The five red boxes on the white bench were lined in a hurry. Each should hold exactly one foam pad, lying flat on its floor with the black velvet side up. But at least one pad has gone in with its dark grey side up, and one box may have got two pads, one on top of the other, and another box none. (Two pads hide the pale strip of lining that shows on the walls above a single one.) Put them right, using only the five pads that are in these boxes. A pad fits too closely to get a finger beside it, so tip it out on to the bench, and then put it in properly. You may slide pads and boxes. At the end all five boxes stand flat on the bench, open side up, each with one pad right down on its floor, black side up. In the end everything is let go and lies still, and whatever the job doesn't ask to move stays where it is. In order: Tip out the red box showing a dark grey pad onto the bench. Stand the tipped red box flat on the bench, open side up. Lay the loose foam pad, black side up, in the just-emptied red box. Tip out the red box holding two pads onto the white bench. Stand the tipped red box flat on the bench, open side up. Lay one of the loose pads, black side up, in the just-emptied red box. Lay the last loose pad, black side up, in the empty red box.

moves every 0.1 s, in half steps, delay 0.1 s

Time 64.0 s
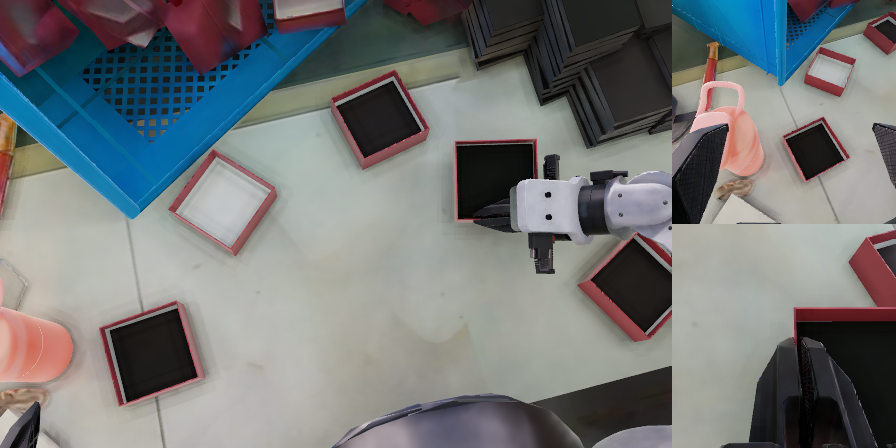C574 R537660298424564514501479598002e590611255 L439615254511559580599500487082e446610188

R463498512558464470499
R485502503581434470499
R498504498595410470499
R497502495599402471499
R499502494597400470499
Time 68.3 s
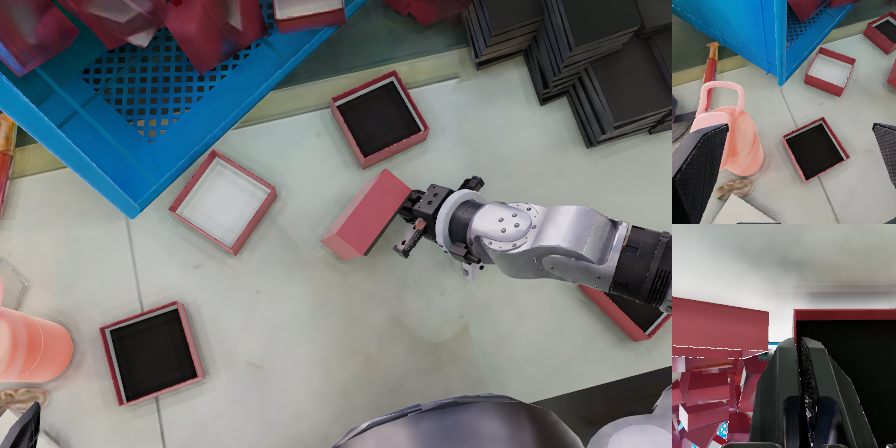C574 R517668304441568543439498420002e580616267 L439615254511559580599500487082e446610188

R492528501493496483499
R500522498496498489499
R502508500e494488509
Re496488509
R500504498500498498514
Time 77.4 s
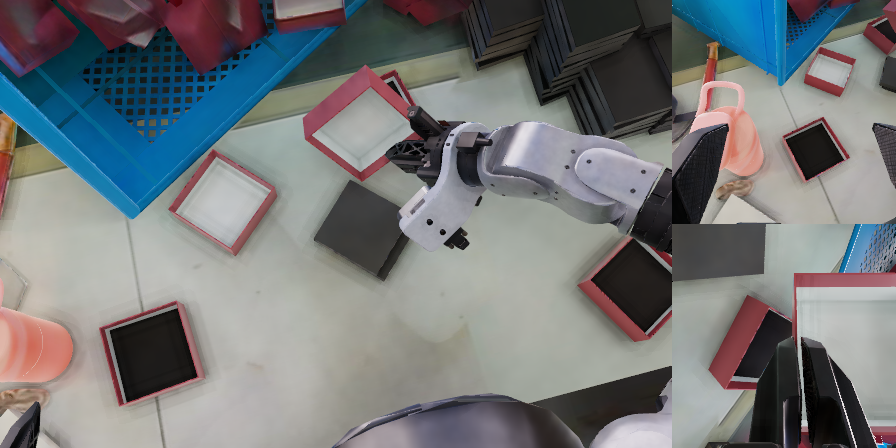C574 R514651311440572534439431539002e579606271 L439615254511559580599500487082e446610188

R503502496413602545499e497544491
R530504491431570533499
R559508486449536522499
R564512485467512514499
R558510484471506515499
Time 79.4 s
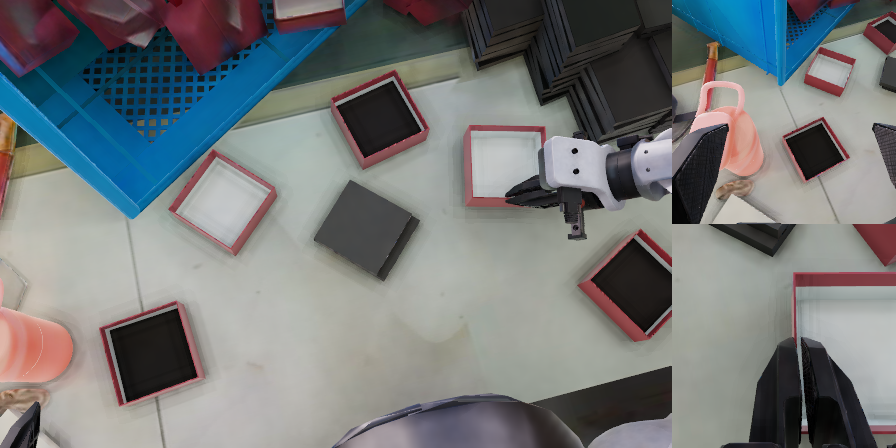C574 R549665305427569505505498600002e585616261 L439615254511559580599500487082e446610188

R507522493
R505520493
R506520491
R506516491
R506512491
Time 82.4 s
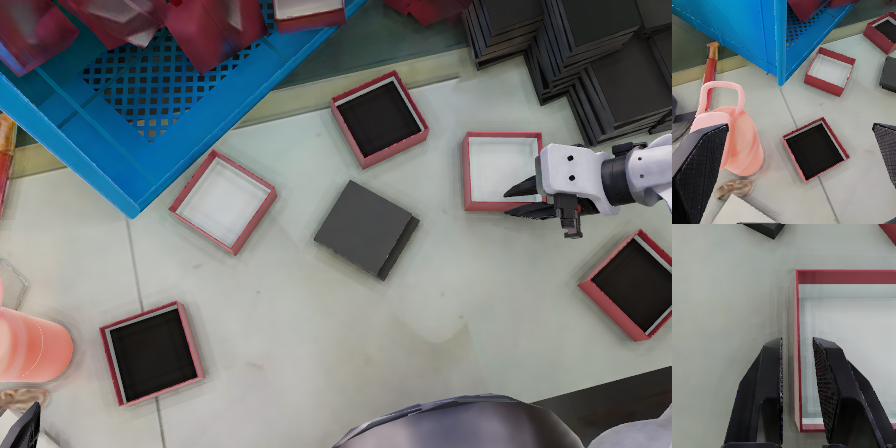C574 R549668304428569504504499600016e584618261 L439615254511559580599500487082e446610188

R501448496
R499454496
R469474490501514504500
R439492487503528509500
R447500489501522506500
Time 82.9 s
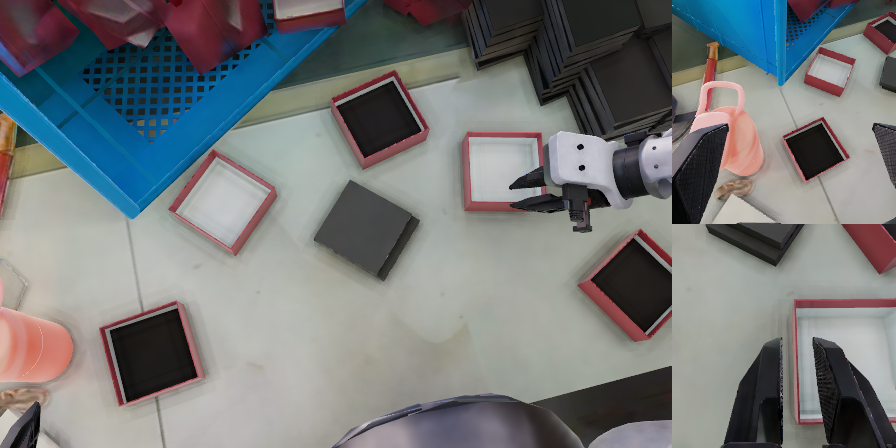C574 R547660304428569507508499600016e588612259 L439615254511559580599500487082e446610188

R441500492503522509540
R436504493505528509540
R449502489503522509540
R447502491502524511534
R437504491504528513522
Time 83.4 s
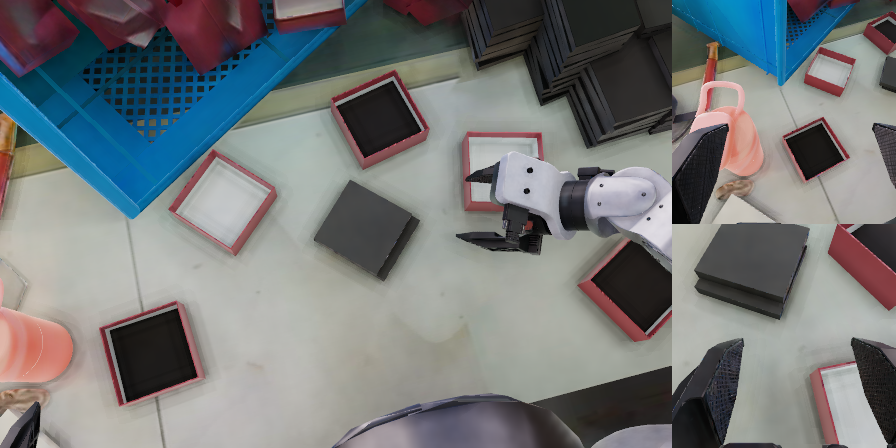C574 R535661302426564521525497597067e590612256 L439615254511559580599500487082e446610188

R449506489502522511509
R448506487502520513500e492538488
R447508489502522513500
R449504489502520513500
R462502495505516507500
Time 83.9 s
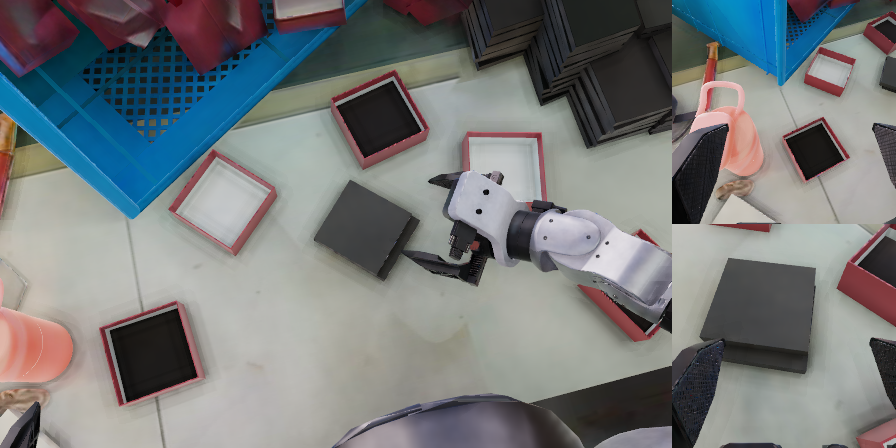C574 R522662300425556535542499591082e588619254 L439615254511559580599500487082e446610188

R465504492503514509500
R464506487501512508500
R472508487501510506500
R478508488501508504500
R484506489501506504500
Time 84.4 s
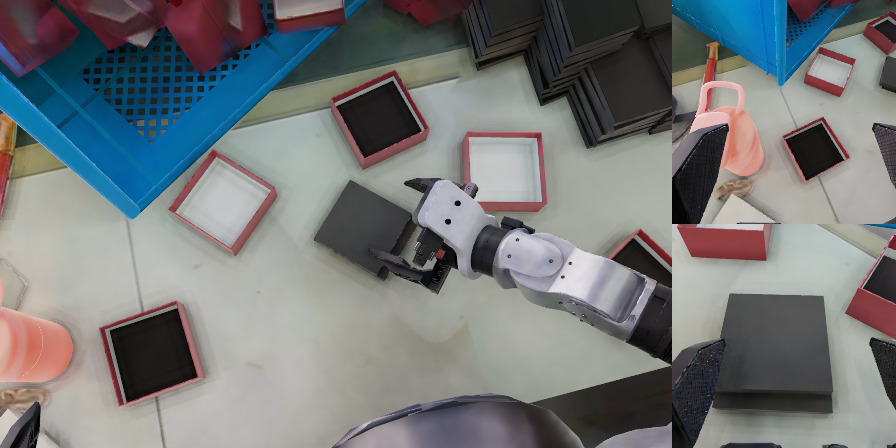C574 R515663299426550545551499586082e585625254 L439615254511559580599500487082e446610188

R490508490
R495512491
R497516491
R497518491
R497516491
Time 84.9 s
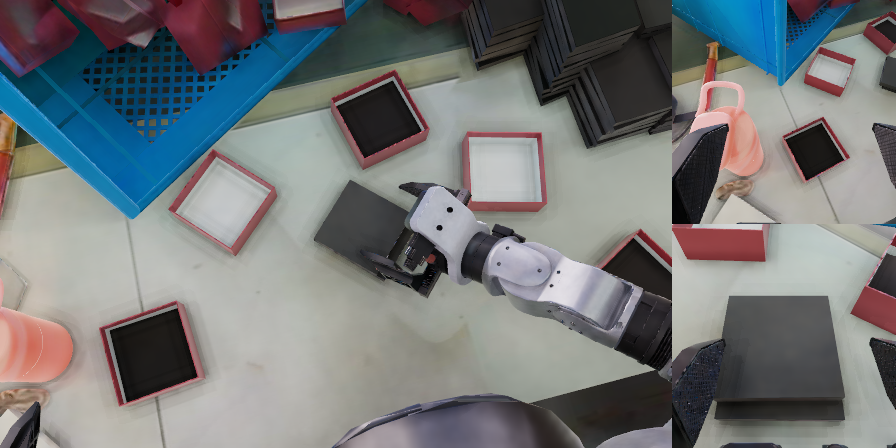C574 R514664299427549547554499584082e584627253 L439615254511559580599500487082e446610188

R497512491
R498508489
R498504489
R496502489
R496502489
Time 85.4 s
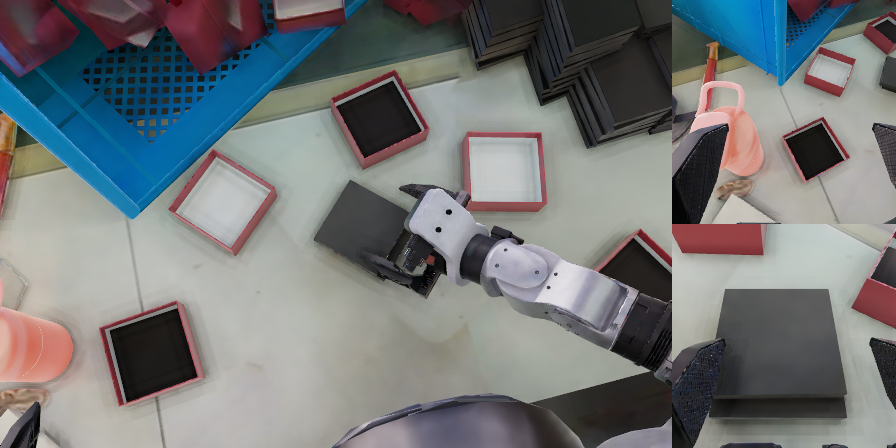C574 R514666299427549548554499584082e583628253 L439615254511559580599500487082e446610188

R496502489
R496502489
R496502489
R496502489
R497500493
R497498495
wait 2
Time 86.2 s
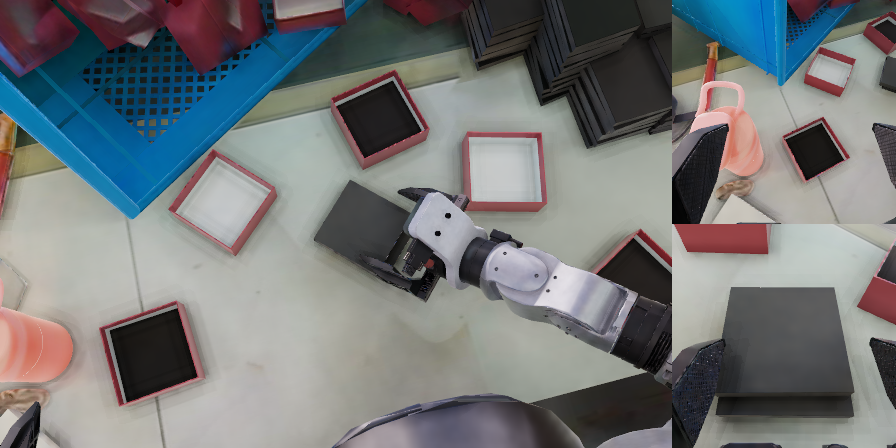C574 R514666298427549547554499584082e583628252 L439615254511559580599500487082e446610188

hold
hold
R492506488512500492500
R483510479525500484500
R485508479523498486500
R492514488516498489500
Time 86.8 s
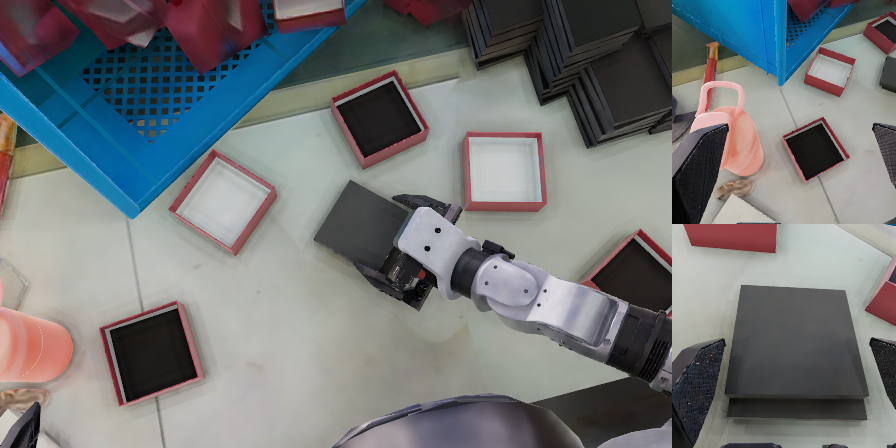C574 R512667296428549550553491584082e582629251 L439615254511559580599500487082e446610188

R500522498512500492500
R502524500507502495500
R504518503
R506508509
R508504512
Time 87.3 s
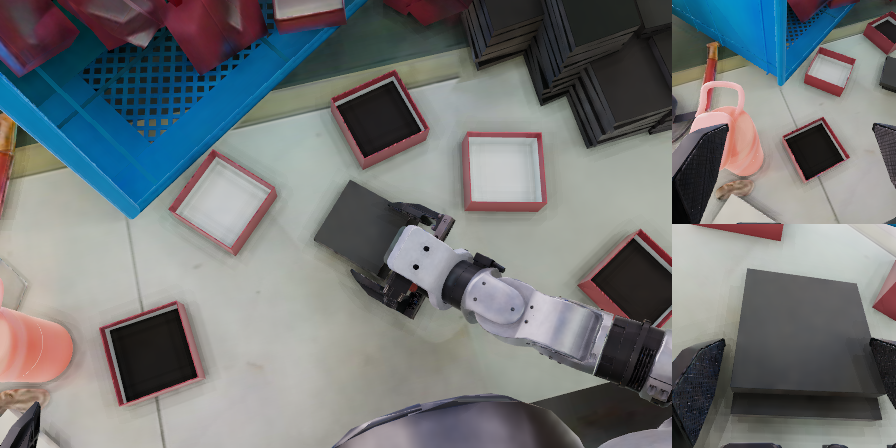C574 R511670295431548554552483583082e581631251 L439615254511559580599500487082e446610188

R506502509
R506498513500500500500
R506498513498500502500
R506500513491500506500
R504504511484500511500
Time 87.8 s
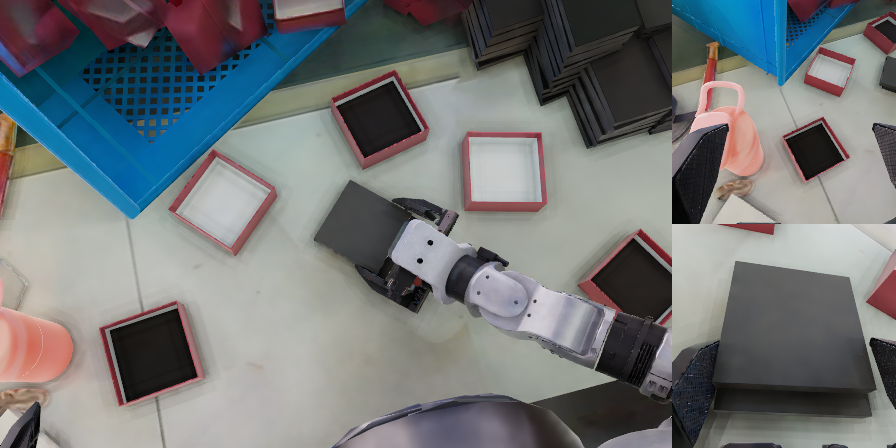C574 R512671297430549553552484584082e581631251 L439615254511559580599500487082e446610188

R504504511479500513500
R502504511477500514500
R501500508486502510500
R501498508493502507500
R499494504
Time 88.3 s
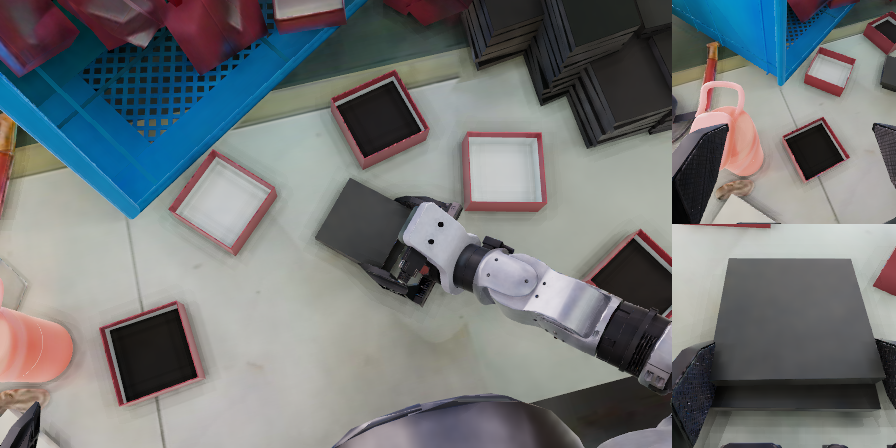C574 R513673298427550546553499585082e581631252 L439615254511559580599500487082e446610188

R499496504
R499496504
R499496504
R499496504
R499496504
R499498504
R499498504
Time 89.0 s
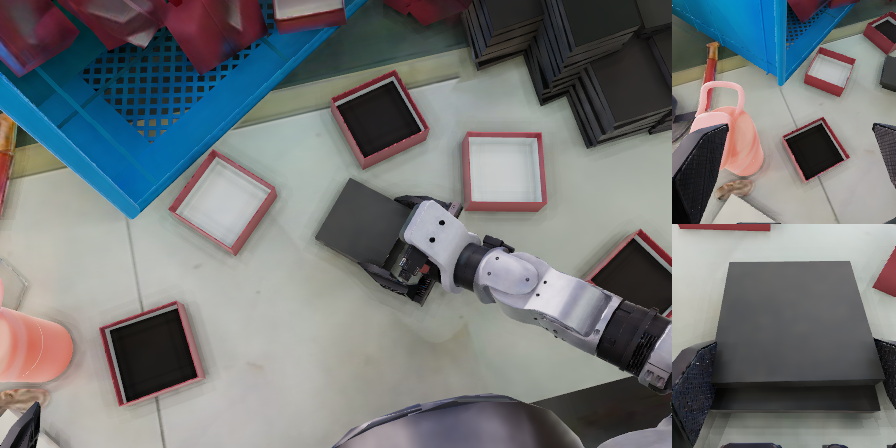C574 R513672298426550546553500585082e581631252 L439615254511559580599500487082e446610188

R499498504
R499496504
R499496504
R500498502
hold
R500498502500500500488
R500498502500500500488
R500498502500500500492
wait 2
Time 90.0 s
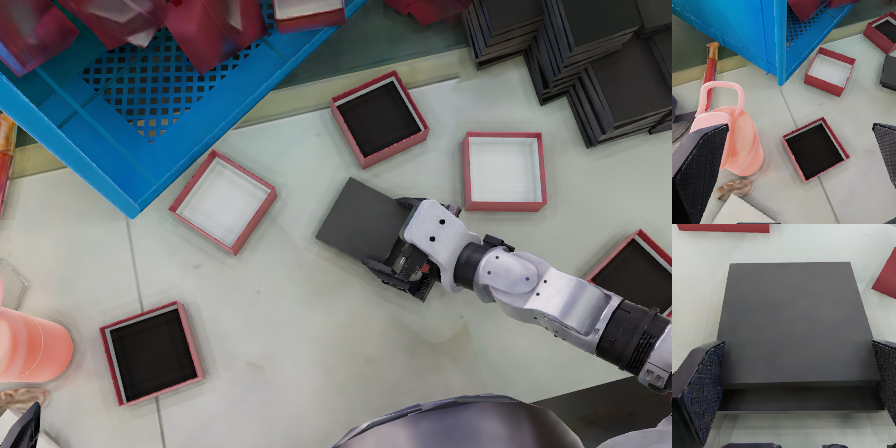C574 R513672298426550546553500585074e581630252 L439615254511559580599500487082e446610188

hold
R502484502500500500506
R502470502
R519436509502504486500
R535412518503510474500
R547396522502512466500
R546396518498512467500
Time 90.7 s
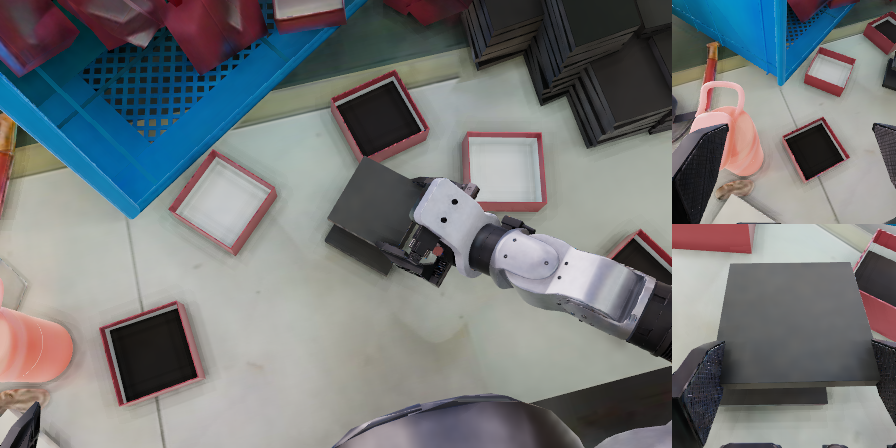C574 R518660302433556549555493583074e585622255 L439615254511559580599500487082e446610188

R531434510526480454500
R514474500555446443500
R506502501577424432500e503474509
R508506503584418429500
R503502505586416430500
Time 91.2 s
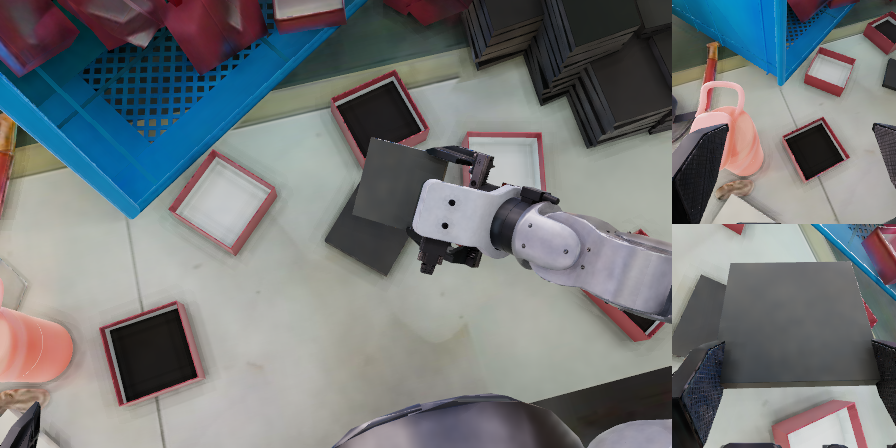C574 R521649302441563551520451585074e588609260 L439615254511559580599500487082e446610188

R506502503586416428500
R502506498586414428500
R504508499586414428500
R504510499584414428500
R508510501584414426500
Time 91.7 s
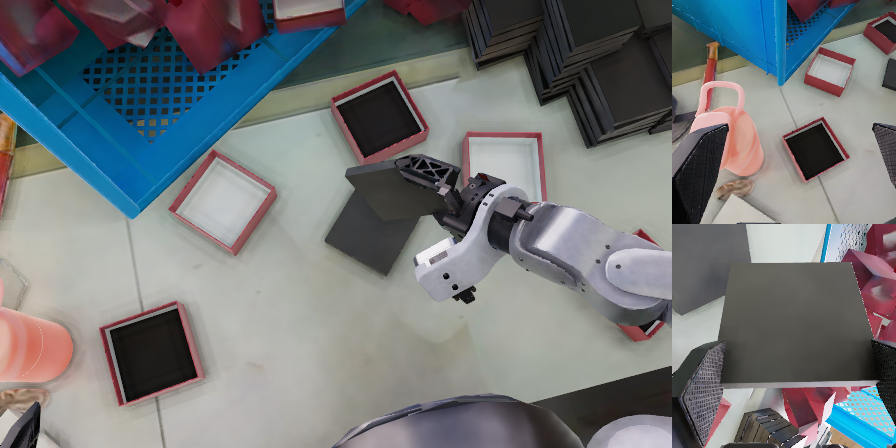C574 R520648301440560552445421527074e588603262 L439615254511559580599500487082e446610188

R530496513554446434500
R554482526526482444500
R567476532509508451500
R565476532504514456500
R565488532502514456500
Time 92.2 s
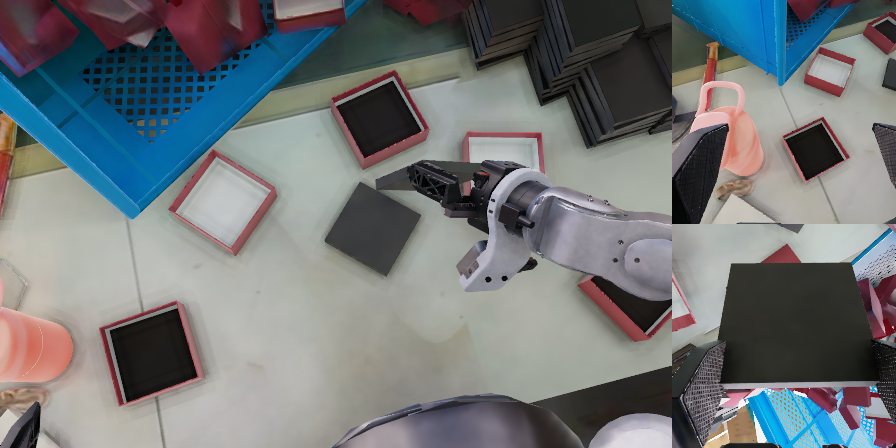C574 R528646304454569555413452488074e588596262 L439615254511559580599500487082e446610188

R571496537504516456500
R572500539504516456500
R566500538505516460500
R548500529505512470500
R542500526505510474500
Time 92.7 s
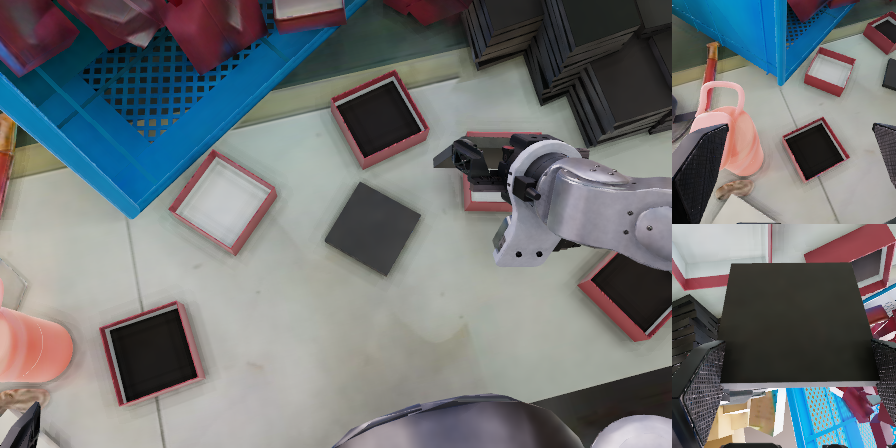C574 R540645310481579559402480496074e587593263 L439615254511559580599500487082e446610188

R541498523504510476500
R538498525504508478500
R535498522505508483500e499512504
R527498519505506485500e499512504
R517498517506504491500
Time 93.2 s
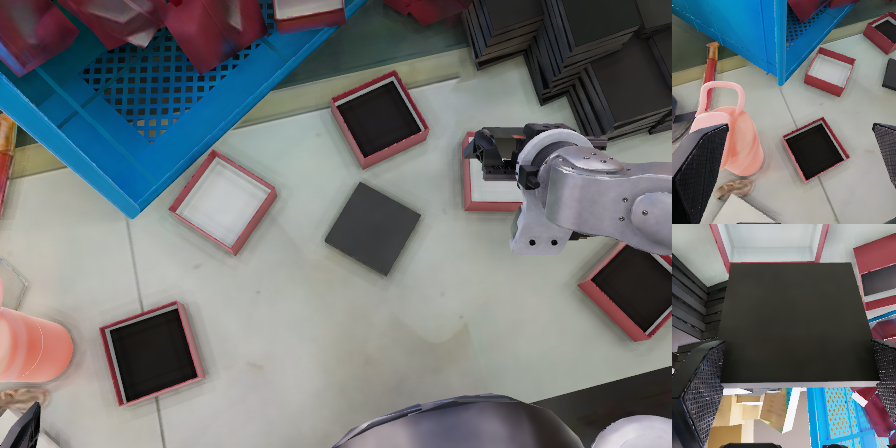C574 R547646313496580560400495500074e586594264 L439615254511559580599500487082e446610188

R509498516507504495500
R508504514
R506510511
R508512510
R508508510
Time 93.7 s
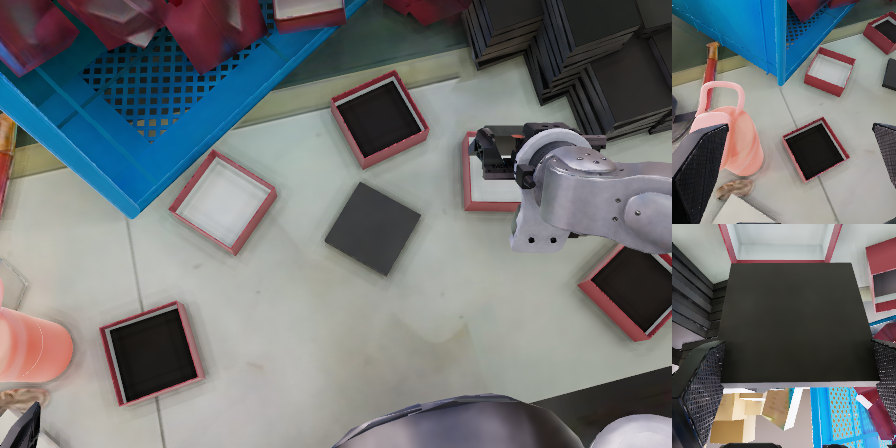C574 R547648314499579561400498501074e586596265 L439615254511559580599500487082e446610188

R508502510
R507500507
R507498507
R507498507
R506498509
R506498509
R507498507
R507498507
R507498507
R508498510
R508498510
R507498507
R509510506503502484500
R513520504504502468500
R511526508504502468500
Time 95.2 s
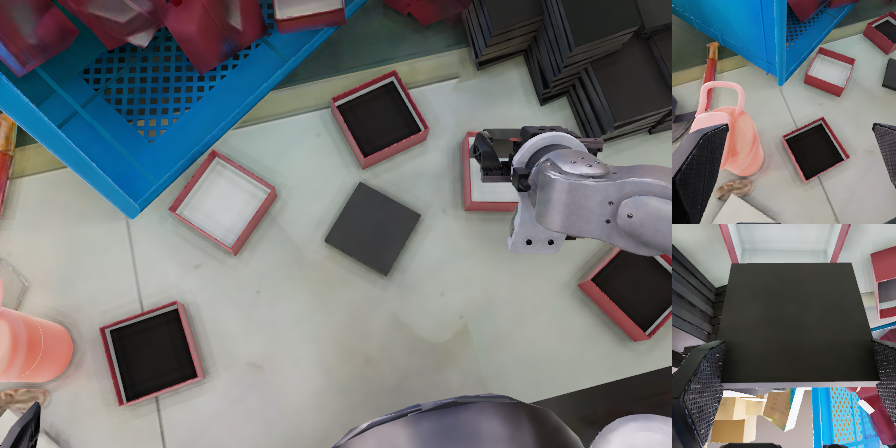C574 R547650314502579561400502501074e585597266 L439615254511559580599500487082e446610188

R510524510505502474500
R508518510504504487500
R506510509505504493500
R503504509505504497500
R494502509
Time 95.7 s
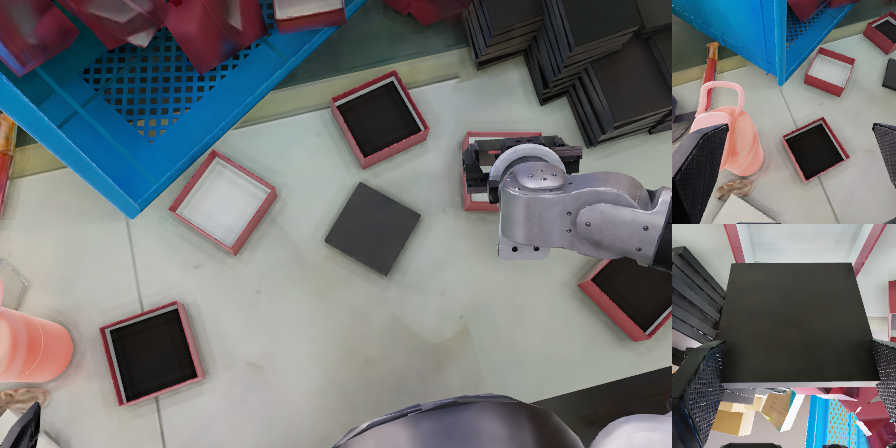C574 R547655314512578562401514501074e582602269 L439615254511559580599500487082e446610188

R492502509
R494500511502502500500
R498502510510502502500
R499508506515500505500
R497512504528498505500
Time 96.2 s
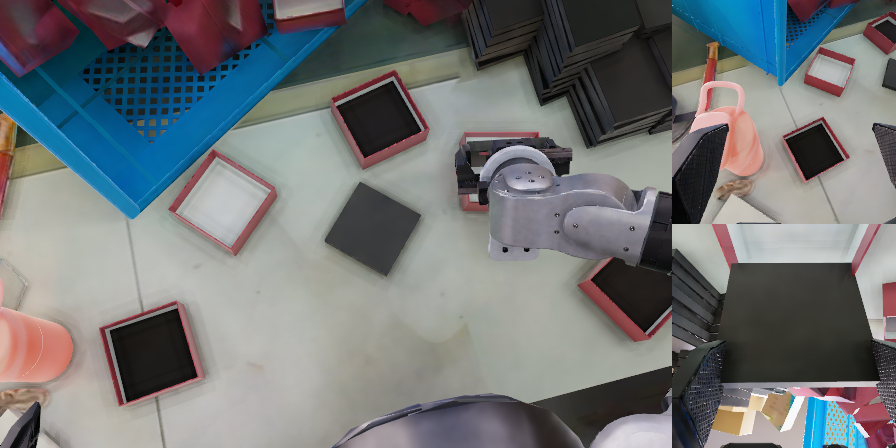C574 R546656314512577562401514502074e581604270 L439615254511559580599500487082e446610188

R499512506533496506500
R503510517536496513500
R507510528535496518500
R512512533529496519500
R519512532525498519500
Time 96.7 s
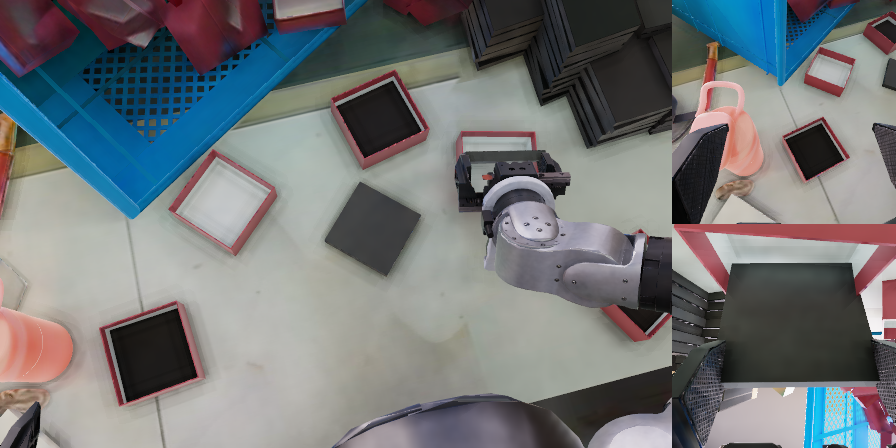C574 R546661314505565576400505502074e583609266 L439615254511559580599500487082e446610188

R513512519516500511514
R508510510509500504500
R503510496506500499496
R504514487502500498493
R504510489
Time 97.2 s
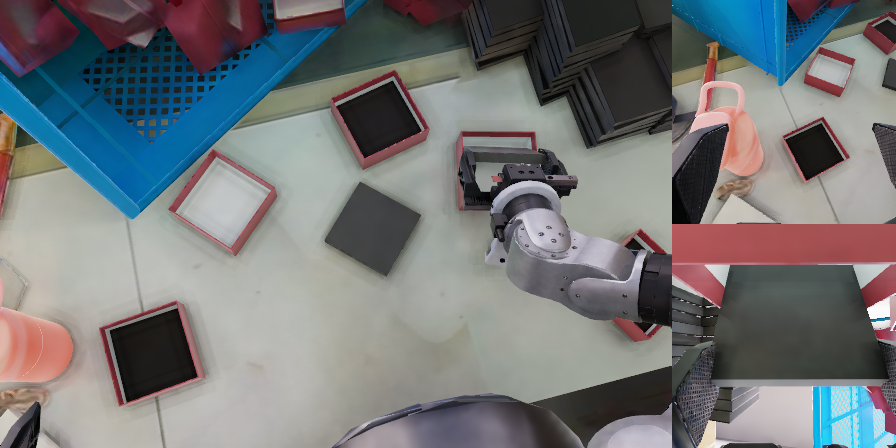C574 R548664316500559581400498501076e584612264 L439615254511559580599500487082e446610188

R502510488
R502512488
R502512488
R503508496
R504504503
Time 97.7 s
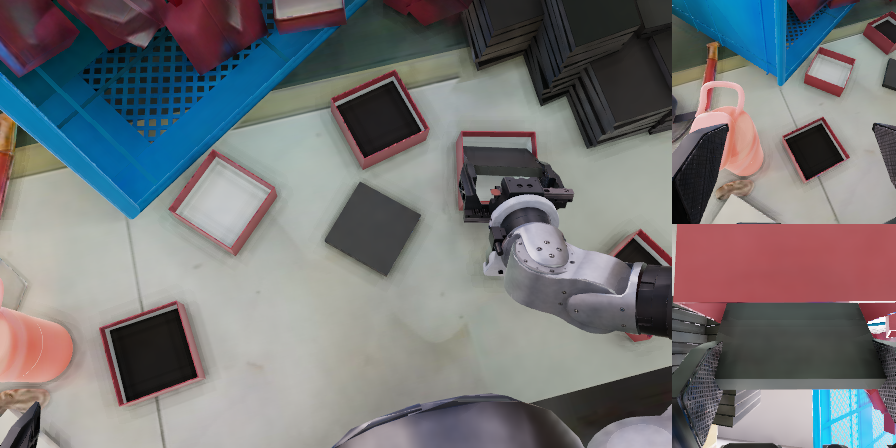C574 R547666314500558581400497502075e584614263 L439615254511559580599500487082e446610188

R505500509
R504500513
R503498515
R504498511
R503498507
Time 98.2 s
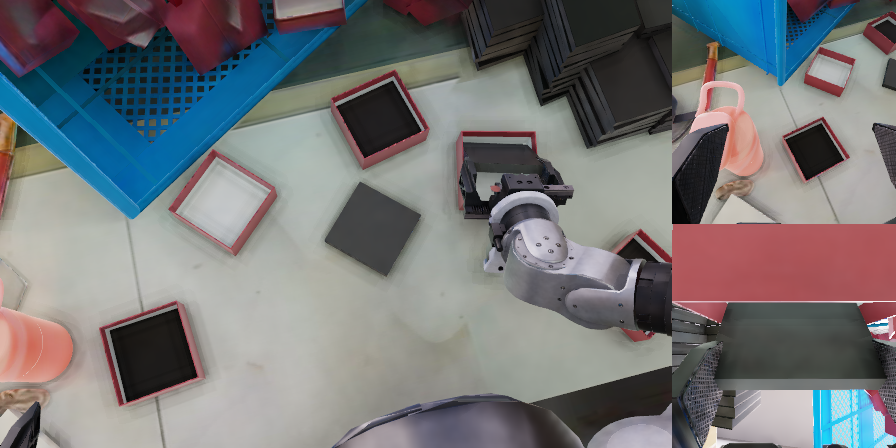C574 R548666315500559581400498502075e584614264 L439615254511559580599500487082e446610188

R503498505
R503498505
R503498505
R503498505
R503498505
R503498505
R501498504
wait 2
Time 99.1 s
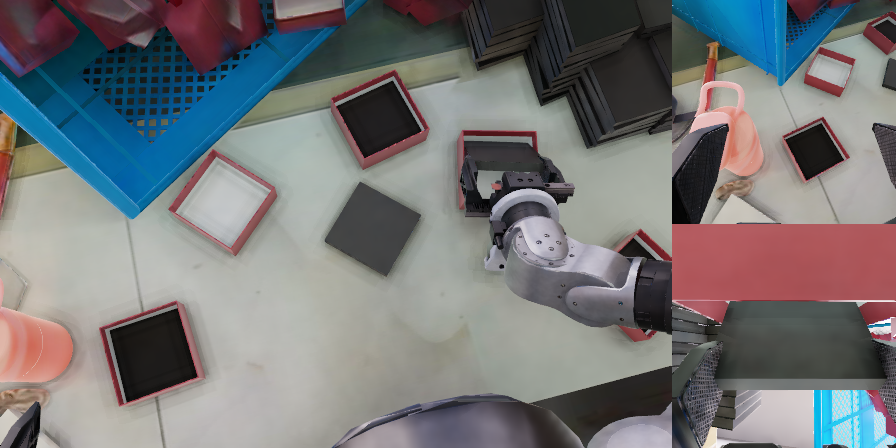C574 R548666315501559581400498502075e584614264 L439615254511559580599500487082e446610188

hold
R500498502502498500508
R500498500502498500508
R500498500502500500505
hold
hold
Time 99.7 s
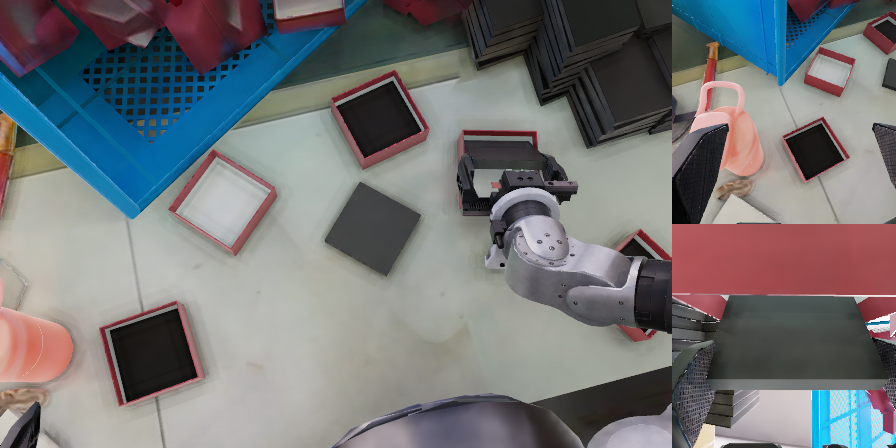C574 R548666316500558582400498501082e584614264 L439615254511559580599500487082e446610188

hold
hold
hold
R500504498
hold
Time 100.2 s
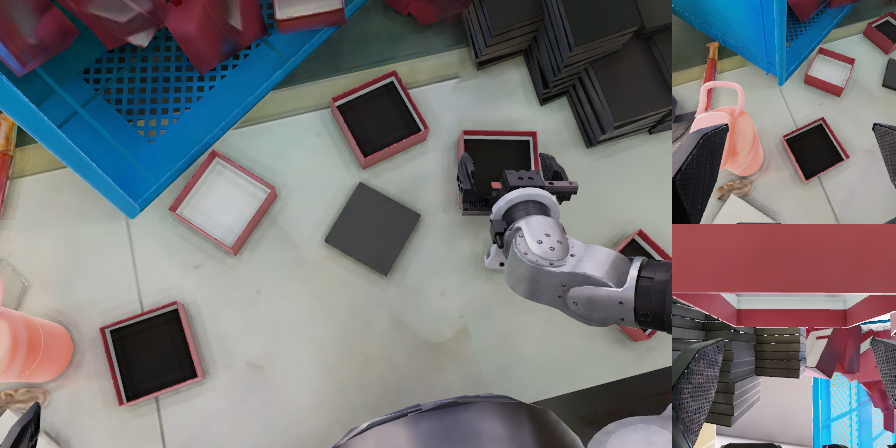C574 R548666316500557582400498501082e584614264 L439615254511559580599500487082e446610188

hold
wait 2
R500486498
R500470498
R482468489494494511500
R463478479488488524500
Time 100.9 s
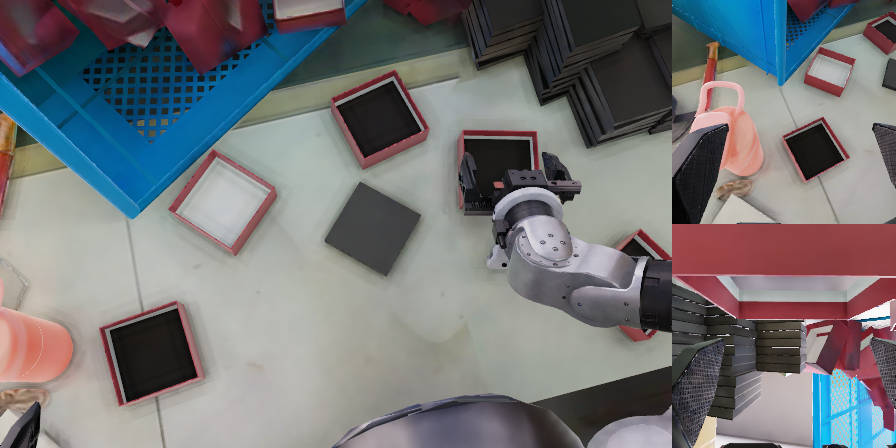C574 R548663315500557582400498501082e585612263 L439615254511559580599500487082e446610188

R450486473484484532500
R446486470484482536500
R447488468484484536500
R449486469484484536500
R447486468484484536500
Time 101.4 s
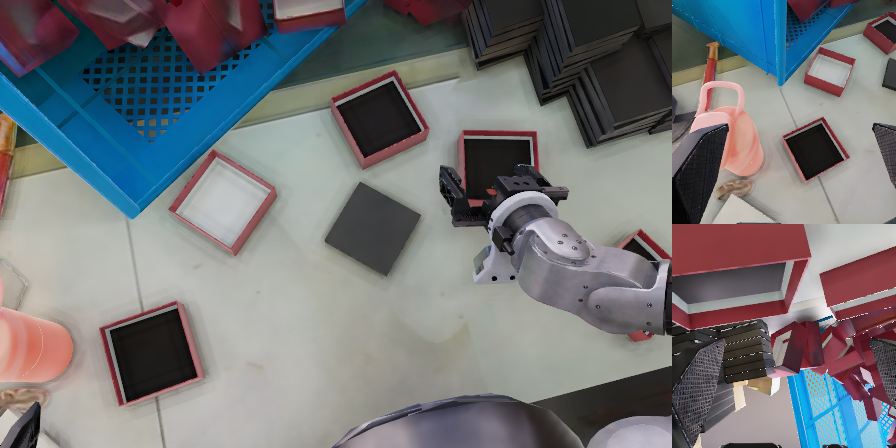C574 R538660309477563574403475491082e587608262 L439615254511559580599500487082e446610188

R449484469486484536500
R447486466486484536500
R449486469486484536500
R450494471486484536500
R451504469486484536500
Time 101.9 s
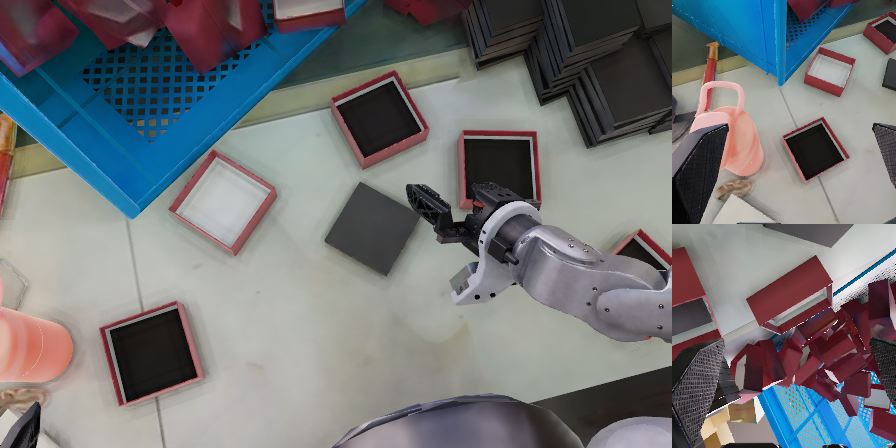C574 R527656303452561564415450484082e588607261 L439615254511559580599500487082e446610188

R467508478463516550500
R486504489439550566500
R498498500424574576500
R498494502419580579500
R495492503419582581500e503542474
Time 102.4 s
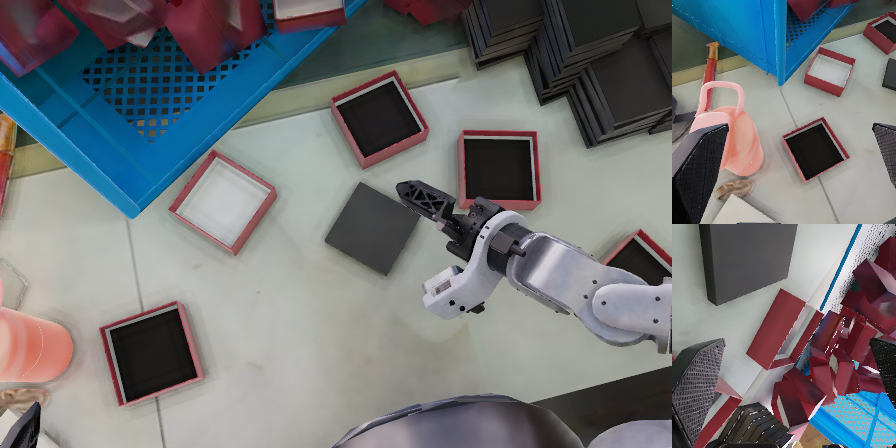C574 R523657300442558557446420525082e588612258 L439615254511559580599500487082e446610188

R497492504419582581500e500550467
R495488505421580581500
R498484510423580578500
R497486506421580579500
R500488502421578577500
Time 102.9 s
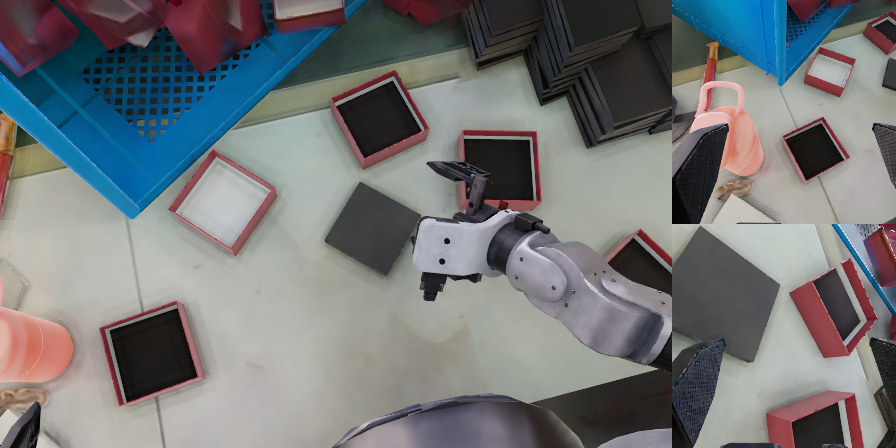C574 R523657302444559558526447580082e587623251 L439615254511559580599500487082e446610188

R484508489443544561500
R471526481468512543500
R473526483489494527500
R467522482494490523500
R471518483495490519500
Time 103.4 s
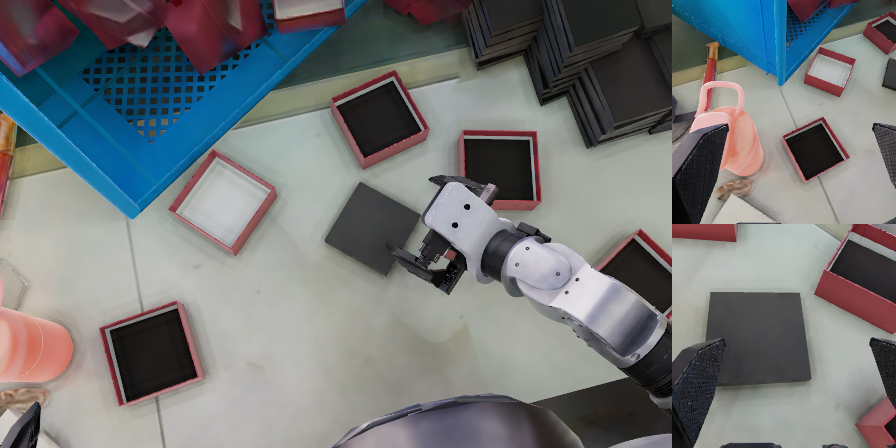C574 R521661300436556553558490581082e582632245 L439615254511559580599500487082e446610188

R469520482495490517500
R475516483497490516500
R478512484498492514500
R484506487498494510500
R488504490499496508500
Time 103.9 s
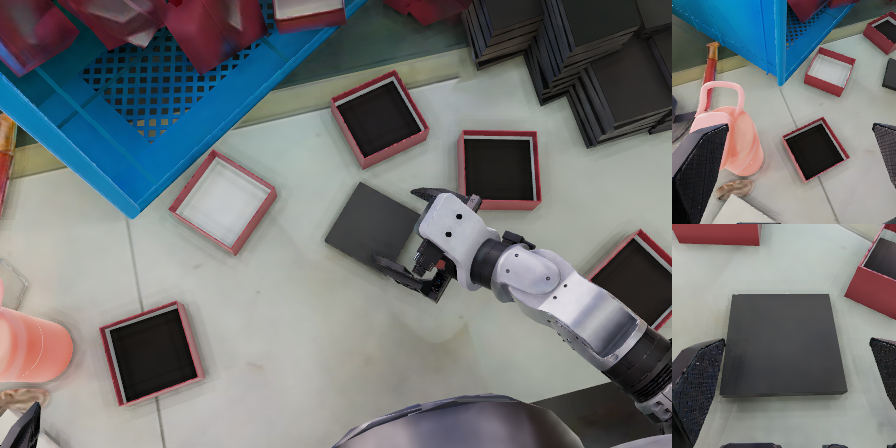C574 R517666298429551548555498583082e580635243 L439615254511559580599500487082e446610188

R490506490499496506500
R489508492
R491510492
R491510492
R491504492
